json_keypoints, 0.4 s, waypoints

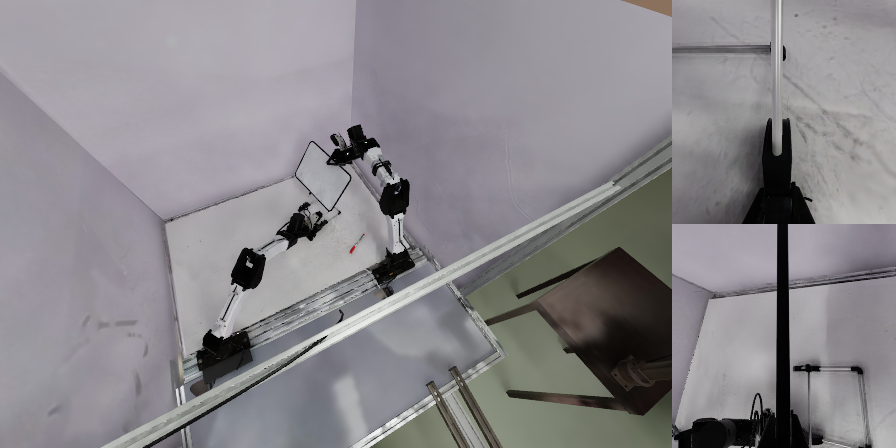R 505 -308 296, 51 62 -60, 23 -77 -60, 6. L 366 -173 17, 21 -80 -55, -97 -26 1, 14. Camera -273 36 1136, 47 -23 -85, -43 -90 0
{"right": {"points": [444.3, -381.8, 368.2, 502.3, -297.6, 304.1, 508.4, -317.8, 288.5]}, "left": {"points": [340.6, -76.6, 83.5, 349.5, -177.5, 17.0, 382.1, -168.8, 16.7]}}

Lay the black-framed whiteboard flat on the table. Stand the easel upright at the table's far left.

{"right": {"points": [423.6, -382.7, 418.8, 472.0, -281.5, 374.9, 476.2, -292.5, 358.8]}, "left": {"points": [331.3, -22.2, 121.6, 346.8, -121.4, 55.1, 366.1, -116.4, 55.1]}}
